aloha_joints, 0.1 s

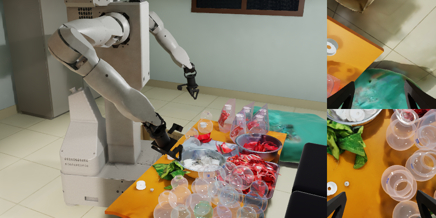R joints -42 -97 89 111 -48 -9 21, 343 -461 234, 32 38 -87, 78 -62 1, 89. L joints 38 90 -84 -103 -62 -25 29, 357 561 175, 17 8 -98, -33 94 2, 63. Torso joints -584. Base. Camera 525 -1786 935, -15 93 -34, 99 16 0
[0.662, 1.575, -1.469, -1.791, -1.090, -0.432, 0.498, 0.70, -0.728, -1.701, 1.556, 1.939, -0.832, -0.160, 0.366, 0.99, -0.584, 0.000, 0.000, 0.000]

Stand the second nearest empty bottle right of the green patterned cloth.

[0.662, 1.575, -1.469, -1.791, -1.090, -0.432, 0.498, 0.73, -0.692, -1.709, 1.535, 1.889, -0.841, -0.112, 0.403, 1.00, -0.584, 0.000, 0.000, 0.000]
